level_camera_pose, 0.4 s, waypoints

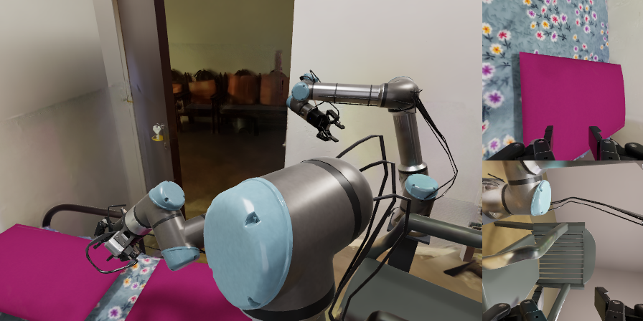R 423 373 1155, 53 29 -80, 20 -96 -22, 61. L -383 544 622, -71 68 18, -66 -73 17, 44. Camera 770, 0 40 92, 100 0 0
R606593539553529420520404478061 L404636406429568518434427517044

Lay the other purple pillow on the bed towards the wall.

L404633405429568518434427517043
